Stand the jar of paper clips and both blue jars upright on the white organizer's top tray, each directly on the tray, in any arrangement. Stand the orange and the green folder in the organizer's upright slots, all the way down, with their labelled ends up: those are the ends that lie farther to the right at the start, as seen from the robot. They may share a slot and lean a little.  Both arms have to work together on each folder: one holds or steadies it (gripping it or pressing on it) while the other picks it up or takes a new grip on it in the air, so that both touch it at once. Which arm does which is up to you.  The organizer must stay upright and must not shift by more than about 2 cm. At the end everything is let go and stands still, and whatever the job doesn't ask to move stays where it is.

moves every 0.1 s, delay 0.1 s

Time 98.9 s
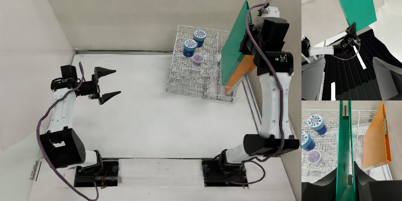C560 R594632400512537592599503486015 L465659365592524532477467591088

R505509530505505499490
R505505526506505499490
R505502523507505499490
R504500521507505498490
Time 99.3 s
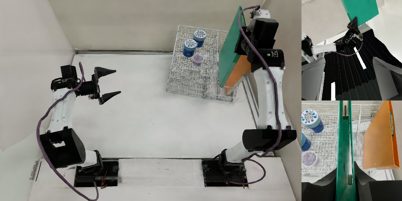C560 R594640405512541590599502486015 L465659365592524532477467591088

R504498519507505499490
R505496518507505499490
R505495517507505499490
R505496516507505499490
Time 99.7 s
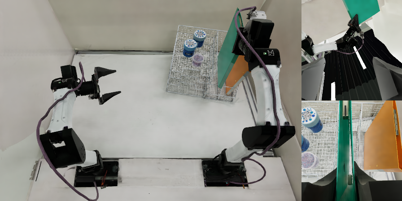C560 R593643408512543589599501486015 L465659365592524532477467591088

R505497515507505499490
R504498514506505499490
R504496513506505499490
R504493513507505499490
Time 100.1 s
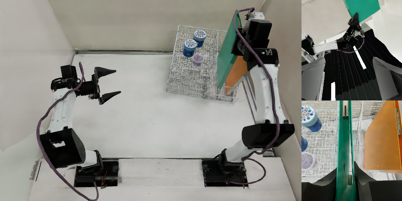C560 R593645409513545589599501486015 L465659365592524532477467591088

R504491512508505499490
R505489511508505499490
R505489510508505499490
R505489510508505499490
